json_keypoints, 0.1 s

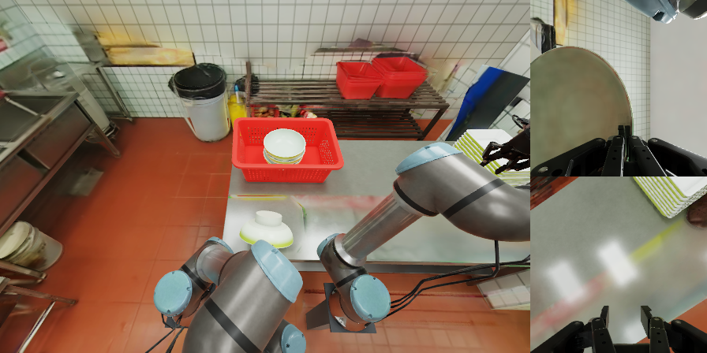R 412 -813 352, 8 2 -100, -54 -84 -7, 47. L 179 2 176, 91 1 42, -42 -1 91, 4. Camera -112 10 932, 63 2 -78, 2 -100 -1
{"right": {"points": [402.2, -816.0, 471.3, 430.2, -785.2, 354.0, 394.4, -841.2, 349.6]}, "left": {"points": [69.9, 0.3, 125.7, 173.6, 1.7, 187.3, 183.7, 1.9, 165.5]}}

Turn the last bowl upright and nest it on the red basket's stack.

{"right": {"points": [402.1, -816.1, 471.6, 430.2, -785.2, 354.3, 394.4, -841.3, 349.9]}, "left": {"points": [109.5, -3.6, 179.6, 213.5, 17.4, 236.6, 221.9, 15.0, 218.5]}}
